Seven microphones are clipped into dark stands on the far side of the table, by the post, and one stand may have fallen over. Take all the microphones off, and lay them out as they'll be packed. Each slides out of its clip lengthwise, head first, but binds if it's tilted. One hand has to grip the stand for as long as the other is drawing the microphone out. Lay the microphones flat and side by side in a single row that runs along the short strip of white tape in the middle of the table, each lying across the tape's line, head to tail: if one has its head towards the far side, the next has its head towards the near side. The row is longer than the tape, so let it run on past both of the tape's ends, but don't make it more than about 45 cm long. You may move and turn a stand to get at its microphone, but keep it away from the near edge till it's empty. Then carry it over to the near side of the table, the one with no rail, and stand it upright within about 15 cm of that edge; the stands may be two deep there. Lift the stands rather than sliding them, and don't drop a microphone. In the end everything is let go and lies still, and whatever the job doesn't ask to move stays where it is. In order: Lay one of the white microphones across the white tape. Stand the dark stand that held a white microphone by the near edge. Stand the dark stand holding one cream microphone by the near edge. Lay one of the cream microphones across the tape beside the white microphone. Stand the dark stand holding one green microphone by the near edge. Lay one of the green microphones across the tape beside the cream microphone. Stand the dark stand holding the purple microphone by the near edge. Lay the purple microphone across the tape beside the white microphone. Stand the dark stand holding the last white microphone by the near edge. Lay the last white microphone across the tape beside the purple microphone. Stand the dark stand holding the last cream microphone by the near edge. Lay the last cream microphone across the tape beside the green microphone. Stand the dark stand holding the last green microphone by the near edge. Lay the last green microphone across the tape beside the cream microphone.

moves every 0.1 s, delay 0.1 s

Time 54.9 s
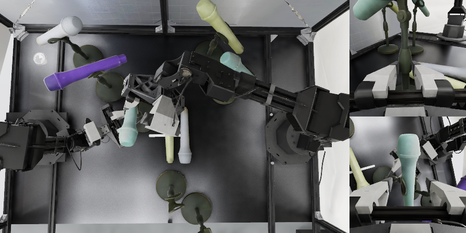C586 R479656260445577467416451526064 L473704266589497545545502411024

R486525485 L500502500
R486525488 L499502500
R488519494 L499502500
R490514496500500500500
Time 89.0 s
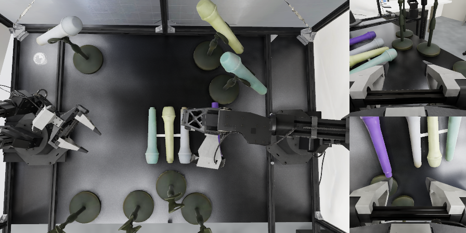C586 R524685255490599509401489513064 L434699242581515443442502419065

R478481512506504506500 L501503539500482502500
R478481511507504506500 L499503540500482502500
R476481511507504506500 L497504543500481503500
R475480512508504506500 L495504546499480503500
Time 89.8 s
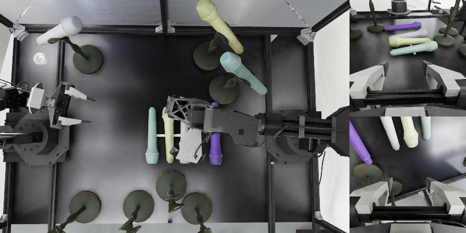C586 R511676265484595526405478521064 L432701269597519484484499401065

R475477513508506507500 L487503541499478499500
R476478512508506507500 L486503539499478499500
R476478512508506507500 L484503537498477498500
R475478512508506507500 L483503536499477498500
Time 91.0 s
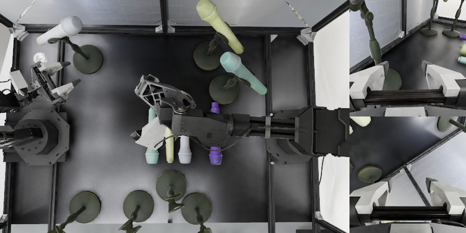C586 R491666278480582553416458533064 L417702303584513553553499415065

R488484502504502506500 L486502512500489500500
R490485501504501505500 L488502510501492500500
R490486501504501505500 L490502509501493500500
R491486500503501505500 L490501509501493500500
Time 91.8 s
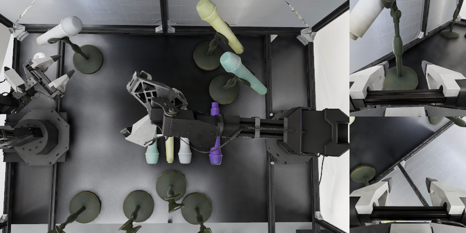C586 R486665281479578559419453534064 L410703310573512567567501426065

R493486499502500505500 L493501506500495501500
R494486497502500505500 L495501504
R495486497501500505500 L497501502
R495488496501499504500
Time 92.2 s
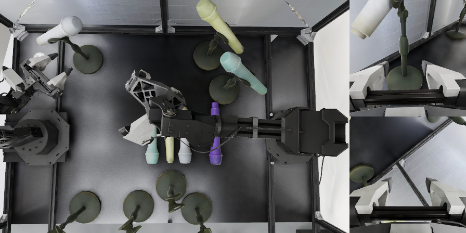C586 R485665282480577561420451534064 L408703312570512570570502429065

R495487497501499504500
R495488497501499504500
R496489497501499503500
R498493498
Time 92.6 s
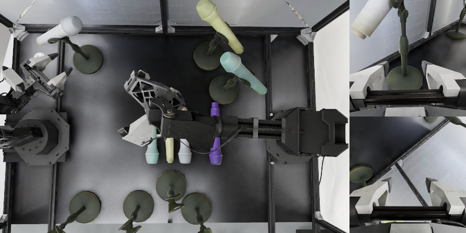C586 R484663281478576561420450534064 L408703312570512570570502429065

R499495499
R501497500
R500497500
R501499500
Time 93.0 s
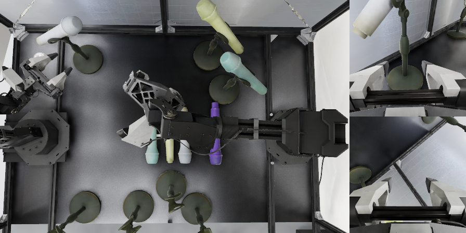C586 R484662281477576561421449533064 L408703312570512570571502429065

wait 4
L508500510501501500500
L517500520502502501500
L524500525502502501500
L524500526
L519501524501500500482
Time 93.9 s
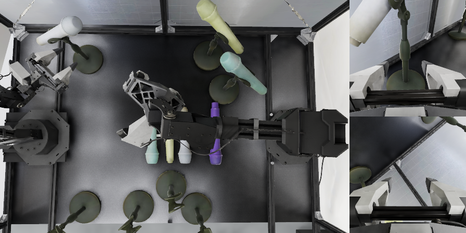C586 R484662281476576561421448533064 L413704318570512570570503429065

L515500522500499499482
L512499517501499499490
L509499513
L507497510
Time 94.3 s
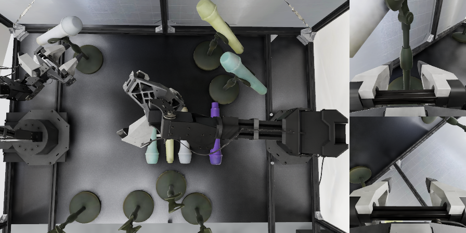C586 R484662281477576561421449533064 L418705324570513571571502430048

L506496508
L505496506501501500460
L504496504501501499460
L503496503501501499467
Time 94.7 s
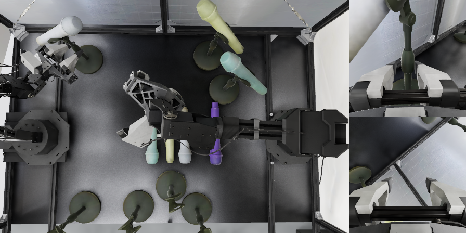C586 R484662281477576561421449533064 L419705325569513571571503430029

L501496504501500499477
L501495504502500499477
L502496504502500499477
R499495500501501501500 L502488500502501500490
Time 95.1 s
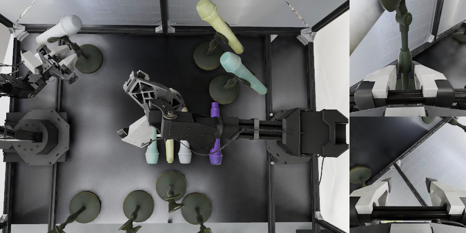C586 R484662281477576561421449533064 L420705325570513571571502430025

R498490502501502502500 L502480495502502502490
R497489501502502502500 L510471489499501500490
R496489500502502503500 L517468485496499498490
R496496500 L517478486497500498490
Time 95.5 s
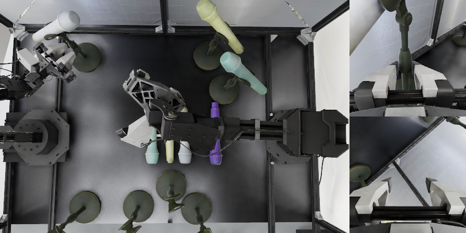C586 R484659281477574563422447534064 L421698324569514571571501430024

R496497500 L522483487500499500490
R495495500501502501500 L525485488
R495498501 L521488489
R496500501501502501500 L522484492501499498490
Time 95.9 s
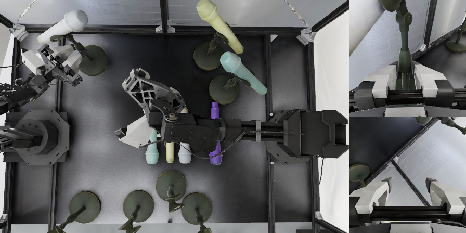C586 R484656281476573564424445535064 L430692319569515571571500430024

R495502501501502500500 L522479497502497497490
R495500501 L524477497503498496490
R495498500502502501500 L530481494503499497490
R495498501502503501500 L532488491502498498490
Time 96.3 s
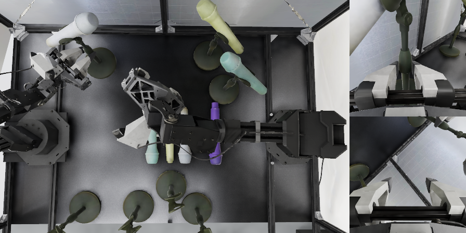C586 R484654281476572565426443536064 L437688317568514572573499431024

R495496500503504501500 L537488487502499497490
R496497501503504501500 L539487486502500496490
R496500502503505500500 L537488487502499496490
R496502503503505500500 L537489487502499496490
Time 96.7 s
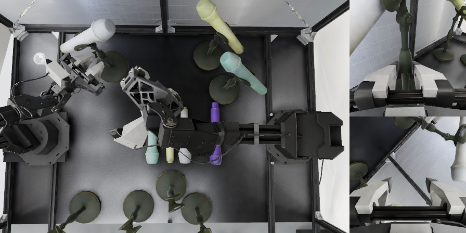C586 R483651281478570568428441537064 L449686311567512573573499432024

R495505505503505500500 L537494487501496497490
R495506505502505501500 L537496487501494497490
R494511507502504500500 L536498486502490498490
R493517510502503499500 L535500487502486499490
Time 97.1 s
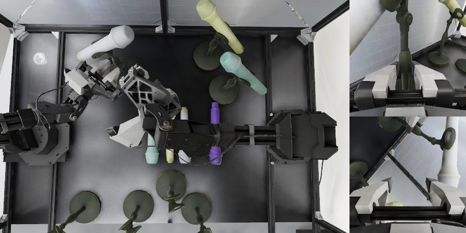C586 R483651282481567571431439539064 L461687307563511577577498437024

R493519510 L531504488501484500490
R495520510500501497500 L528508489501484500490
R496519511500501497500 L522516492501487499490
R498516512500501497500 L517519495501490499490
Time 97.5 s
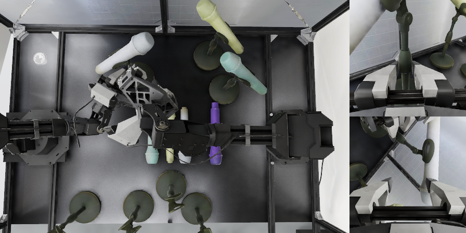C586 R481654283481567572432438539064 L471691302548513587588500452024

R497515511 L513519496501493499490
R497514509 L511514497501494499490
R497513508 L508509497502498499490
R498510507 L505506498
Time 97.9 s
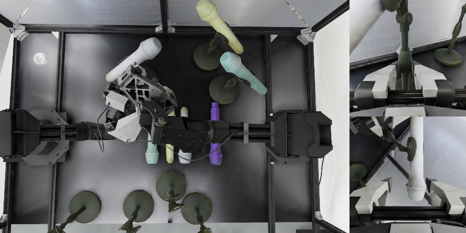C586 R481656285481567572432438539064 L474700302538514591592501461024

R498510507 L503505499
R498510506 L504502498
R498508507500501499500 L504501499501502500490
R498504506 L503501498
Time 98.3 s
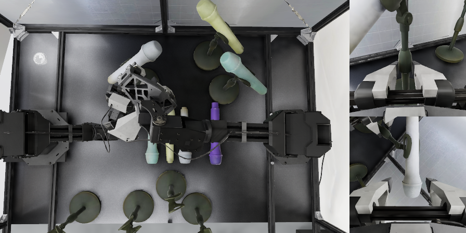C586 R480657285482567572431439540064 L474704301538514592592501462024

R498502504 L503502499
R498502503 L502503499
R498500501 L502502499
R499500502 L502502498
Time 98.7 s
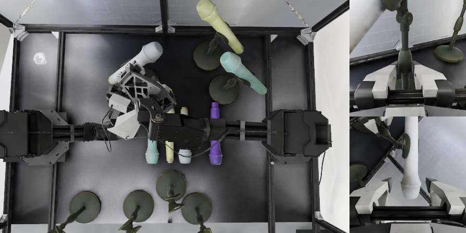C586 R480658286483567572431440540064 L475705301538512591592501461024

L502503498
L502502499
L502502499
L502502499
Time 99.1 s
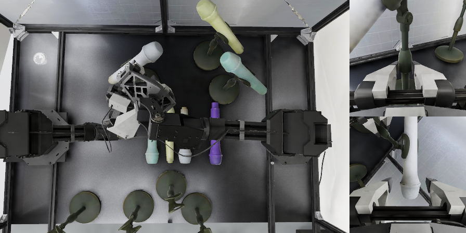C586 R480658287483567572431439540064 L475705301539512592592501461024

L502502499
L502502499
L501502499
hold
hold
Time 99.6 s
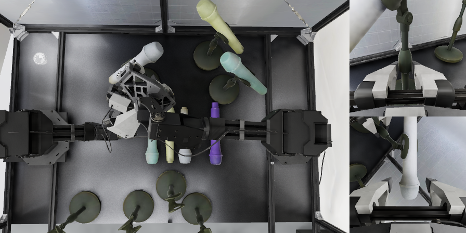C586 R480658287483567572431439540064 L475705301539512591592501460024

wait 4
R498511509 L500502499
R496522520 L501502499
R496525522499501500500 L500503499
R498523520 L500502499
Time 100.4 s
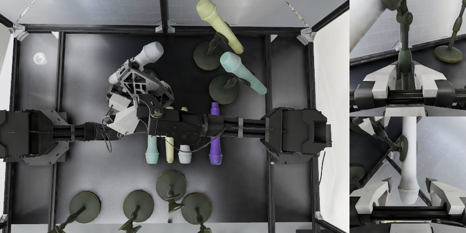C586 R479661290482567572431439539064 L475705301539512591592501460024

R497520516 L500502499
R496515511 L500502499
R497512508500500501500 L500503499
R497507505500500501491 L500503499
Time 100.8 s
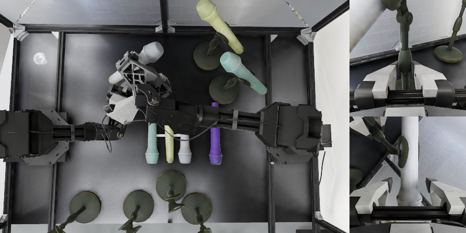C586 R477666296482567572432439540064 L475705301539512591592501460024

R498506504500500501491 L500502499
R499503502500500501460 L500502499
R500503501500501501460 L500502499
R501503501500501500460 L500502499
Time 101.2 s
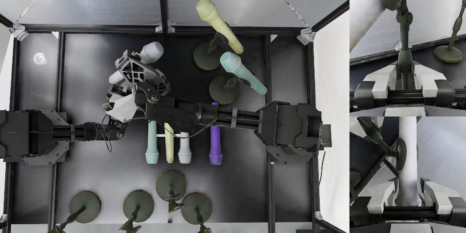C586 R476667297481567572432438540039 L475705302539512591592501460024

R501502500500500500467 L500503499
R500503500500500500467 L500503499
R500503500500500500467 L500503499
R506501501499501498490
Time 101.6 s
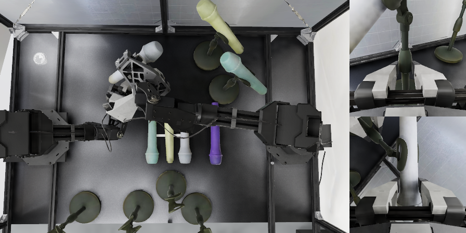C586 R476667297481566573433438539034 L475705302539512591592501461024

R511499501499501497490 L500502498
R518493505499501497490 L499503499
R524488509500502496490 L499503499
R527483512500502497490 L498502500
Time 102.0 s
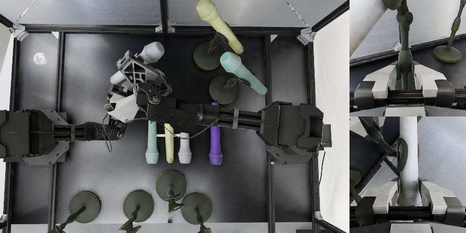C586 R478667297482567572432438539034 L476705301541511591591502459025

R530479515 L495503501
R534474520 L494502501
R536473521499502499490 L493503502
R535473517 L495503501
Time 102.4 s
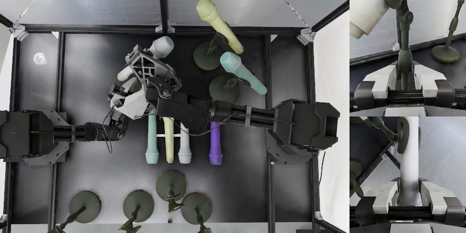C586 R485663300483567572430440540034 L477705301541511590591501458025

R535473516 L495502502
R536472515 L496501502
R537470514500502500490 L496501502
R536473509499501499490 L496491502
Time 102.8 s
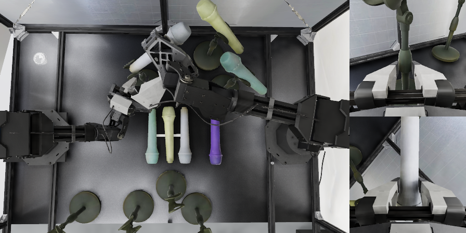C586 R496655305485568572430441541034 L477705300541512590591501459024

R536477505498500498490 L496480502499498499490
R532487495495496496490 L491470494500505501490
R529495487492493494490 L489461486502512502490
R522499486492494494490 L492463484503513501490
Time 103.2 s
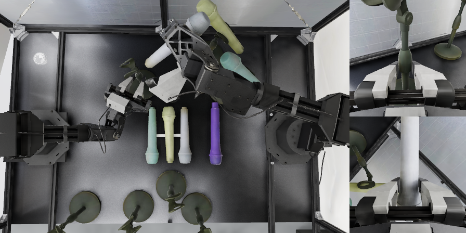C586 R508649306487572569427446542034 L473702300542516589590503457024

R519505481491492493490 L491469478502516499490
R518511476490489491490 L489473471502521498490
R517515472488488491490 L487475467502524498490
R515517471487487492490 L487479465502525498490
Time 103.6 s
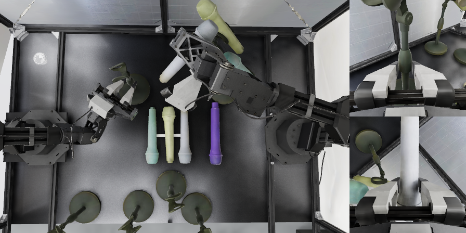C586 R514652300487580558418459539034 L467694292558517580580505441024

R509520472488487494490 L488483465502525499490
R504521474489486496490 L489486465502524499490
R502524475489487497490 L491487463502524498490
R501526476488488497490 L492489463502524498490
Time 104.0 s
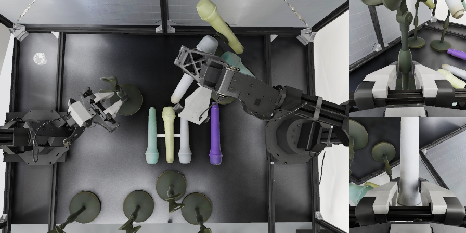C586 R518659291486588544409470530034 L461691280578518560561504421024

R502529477488489496490 L495489462502525498490
R501529476488489496490 L497489461503525498490
R502529475488489496490 L498490461504524497490
R503529474489489496490 L499491461505524497490
